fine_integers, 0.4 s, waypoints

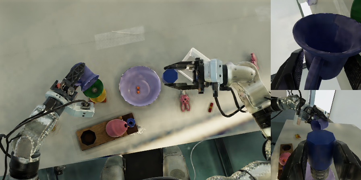R 291 -88 243, 15 99 -4, 98 -14 16, 33. L 355 127 181, 77 -55 -32, -14 34 -93, 47. Camera 146 16 822, 21 -3 -98, -16 -99 0
29085,-8798,24279,-12811,-12868,-14118,3298,35474,12714,18128,-7871,19916,-12928,4746

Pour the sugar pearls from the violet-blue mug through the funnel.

29067,-8791,24256,-12818,-12867,-14129,0,34805,12428,18703,-5866,19093,-11541,388
